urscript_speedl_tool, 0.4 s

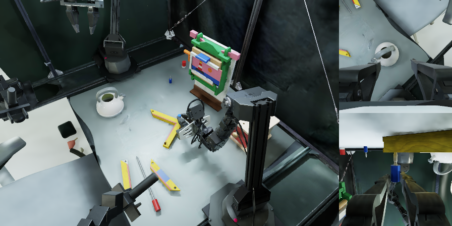R 41 735 609, -54 24 81, -83 -1 -55, 13. L -322 432 782, -9 88 -47, -98 1 20, 48. Camera 794, -1 76 65, 100 1 0

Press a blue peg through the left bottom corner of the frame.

speedl(in_tool([0.001, 0.000, -0.001, 0.00, 0.00, 0.00]), a=5) # right
rq_move(255) # right
speedl(in_tool([0.000, 0.000, 0.000, 0.00, 0.00, 0.00]), a=5) # left
rq_move(59) # left
